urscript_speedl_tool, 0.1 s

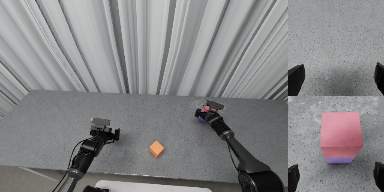R 411 658 464, 31 72 62, 89 1 -46, 99. L -196 621 347, 13 64 76, 99 -1 -16, 98. Camera 780, 0 71 70, 100 0 0

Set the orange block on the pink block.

speedl(in_tool([-0.084, -0.054, -0.093, 0.24, 0.03, -0.26]), a=5) # right
rq_move(0) # right
speedl(in_tool([0.000, 0.000, 0.000, 0.00, 0.00, 0.00]), a=5) # left
rq_move(0) # left
